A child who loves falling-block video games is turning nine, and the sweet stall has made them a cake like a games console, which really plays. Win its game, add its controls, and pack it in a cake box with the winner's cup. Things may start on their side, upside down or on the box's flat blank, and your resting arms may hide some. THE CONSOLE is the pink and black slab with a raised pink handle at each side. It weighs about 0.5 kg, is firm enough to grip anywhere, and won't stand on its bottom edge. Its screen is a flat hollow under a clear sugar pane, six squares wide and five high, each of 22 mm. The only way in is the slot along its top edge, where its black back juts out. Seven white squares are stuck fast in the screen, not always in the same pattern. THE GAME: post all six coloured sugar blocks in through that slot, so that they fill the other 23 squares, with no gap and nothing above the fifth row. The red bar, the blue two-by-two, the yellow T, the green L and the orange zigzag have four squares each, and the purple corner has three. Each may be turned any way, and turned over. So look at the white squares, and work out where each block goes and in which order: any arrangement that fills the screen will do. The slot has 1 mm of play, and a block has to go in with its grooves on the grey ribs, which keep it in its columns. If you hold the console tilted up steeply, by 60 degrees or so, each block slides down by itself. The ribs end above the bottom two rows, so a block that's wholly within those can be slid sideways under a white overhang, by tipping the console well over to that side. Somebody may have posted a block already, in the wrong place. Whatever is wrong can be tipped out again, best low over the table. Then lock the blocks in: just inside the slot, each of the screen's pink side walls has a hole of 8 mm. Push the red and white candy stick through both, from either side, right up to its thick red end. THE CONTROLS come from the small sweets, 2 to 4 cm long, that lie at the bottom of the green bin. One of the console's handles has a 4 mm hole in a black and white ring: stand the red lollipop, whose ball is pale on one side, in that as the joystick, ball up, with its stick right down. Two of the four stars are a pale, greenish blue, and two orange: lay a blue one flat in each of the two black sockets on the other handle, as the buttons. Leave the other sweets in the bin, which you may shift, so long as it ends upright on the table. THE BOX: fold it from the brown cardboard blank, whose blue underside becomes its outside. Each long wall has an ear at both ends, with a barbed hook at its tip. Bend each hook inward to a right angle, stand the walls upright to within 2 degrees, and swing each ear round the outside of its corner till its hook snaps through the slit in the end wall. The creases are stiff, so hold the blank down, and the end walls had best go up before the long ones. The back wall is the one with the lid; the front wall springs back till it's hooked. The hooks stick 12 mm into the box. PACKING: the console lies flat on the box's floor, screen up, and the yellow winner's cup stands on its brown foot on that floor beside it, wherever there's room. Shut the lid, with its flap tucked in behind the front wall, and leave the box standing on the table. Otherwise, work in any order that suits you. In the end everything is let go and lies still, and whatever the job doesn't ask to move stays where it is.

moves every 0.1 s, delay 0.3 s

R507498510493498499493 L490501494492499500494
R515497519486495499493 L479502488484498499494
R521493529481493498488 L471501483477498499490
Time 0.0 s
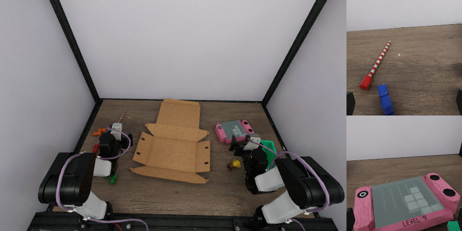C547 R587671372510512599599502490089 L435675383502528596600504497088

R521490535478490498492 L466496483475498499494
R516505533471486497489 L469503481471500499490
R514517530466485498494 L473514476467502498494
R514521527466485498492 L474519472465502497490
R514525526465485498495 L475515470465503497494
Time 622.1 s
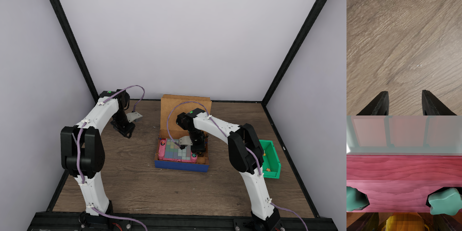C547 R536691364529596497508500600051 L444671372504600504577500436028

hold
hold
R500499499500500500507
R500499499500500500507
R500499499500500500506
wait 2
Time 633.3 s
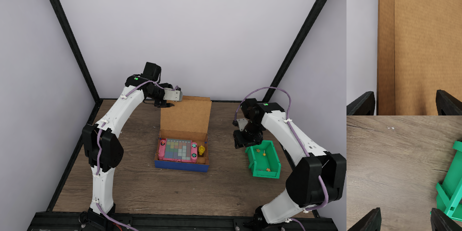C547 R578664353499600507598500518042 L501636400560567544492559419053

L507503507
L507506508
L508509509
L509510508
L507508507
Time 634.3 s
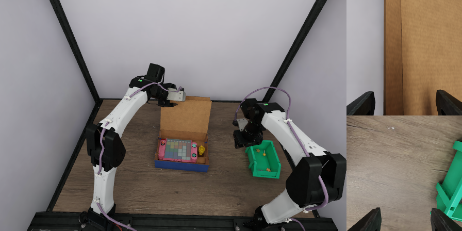C547 R578664353499600507598500518042 L505637403561565546492562422053

L503502505
L503502504
L503502504
L503502505
L503502505
L503502504
L503502504
L503502504
L503502504
L503502504
L502502504
L502503503
L500503502
L500503501
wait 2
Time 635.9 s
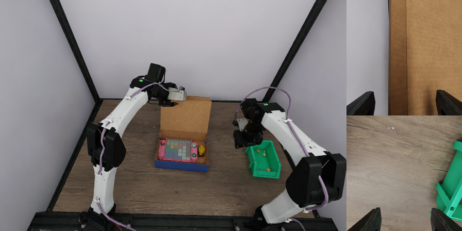C547 R578664353499600507598500518042 L505637404560564547494563423053

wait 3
L500502500500500500495
L500501500500500500495
L500500500500500500492
L500498500500500500492
L500498500500500500492
L500498500500500500492
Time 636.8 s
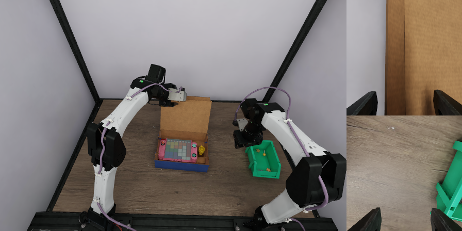C547 R578664353499600507598500518042 L505638404560565547494563422048

L500498500500500500492
L500497500500500500492
L500497499501500500492
L500497499501500500492
L500497498500500500492
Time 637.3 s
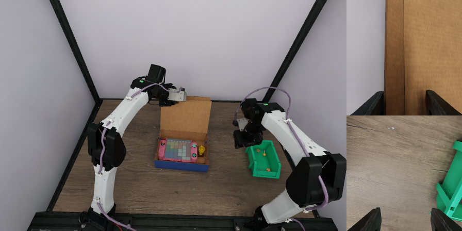C547 R578664353499600507598500518042 L505638404560565547494562422033

L500498497499500500492
L500499496499501500492
L500500495498501500492
L499501494498501500492
L499502493497501501493
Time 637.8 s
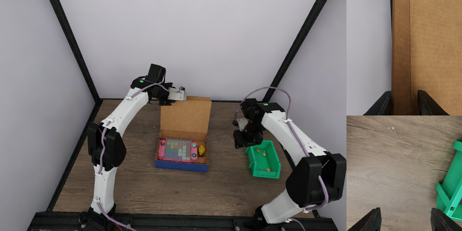C547 R578664353499600507598500518042 L506637405560563549495564424019

L499502493497501501495
L499501494497501501495
L499501495498501500495
L499499495498501500495
L500499496
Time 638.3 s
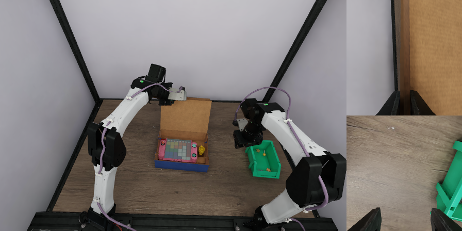C547 R578664353499600507598500518042 L506637405560563549495564423006

L500499496
L500499496
L499498492506501499506
L499497487514501499500
L499496482521501498500
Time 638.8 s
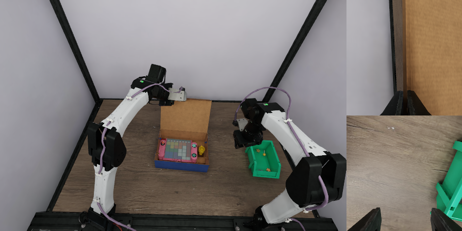C547 R578664353499600507598500518042 L506638405560564548494564423003

L499492477524500498500
L499493478525501498500
L499497481525501498500
L499498483525501498500
L499499482525501499500
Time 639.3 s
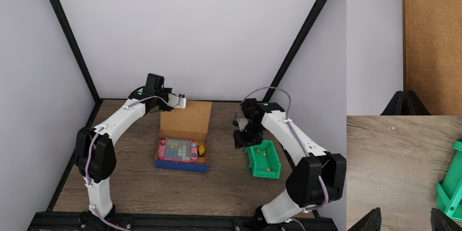C547 R578664353499600507598500518042 L505637401561550561495580440003

L499499481526501499500
L499499480526501499500
L499500481526501499500
L499501481526501499500
L499502481527501499500
